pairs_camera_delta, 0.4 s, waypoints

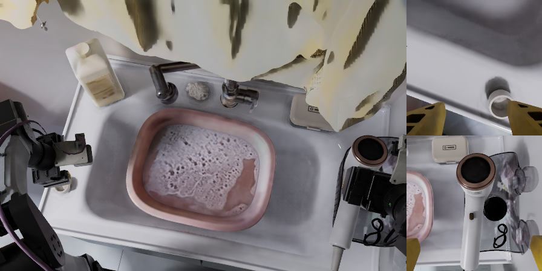R 315 87 764, 11 -16 98, 97 21 -7, 94. L -325 68 1034, 20 23 95, 19 94 -27, 53. Camera 1085, 0 -31 -95

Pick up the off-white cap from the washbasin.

R: position x=+0 y=+0 z=+0 | L: position x=-18 y=+28 z=+3 rotation rx=-4.4 ry=-8.9 rz=+4.3 grip=-1
